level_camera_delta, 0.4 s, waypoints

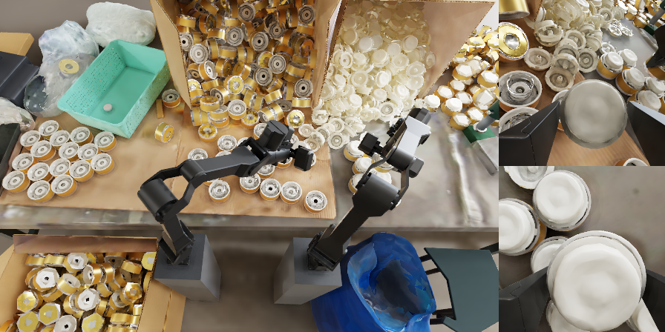R 453 850 487, 12 98 18, 82 0 -57, 67. L 163 790 500, 70 52 48, 70 -38 -60, 56. Camera 940, 1 88 48, 100 -1 0

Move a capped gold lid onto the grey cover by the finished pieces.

R587509503500522500495 L497552493509523549497
